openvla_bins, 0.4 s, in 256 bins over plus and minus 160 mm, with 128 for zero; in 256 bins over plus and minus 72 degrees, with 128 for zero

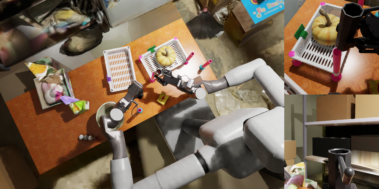R 82 -111 1035, -89 -39 -22, 38 -92 9, 28. L -5 -45 1030, 49 -56 67, 78 62 -5, 0. Camera 1258, 0 -9 -100

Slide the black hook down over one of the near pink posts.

125 127 140 132 118 129 0 128 128 128 128 128 128 0
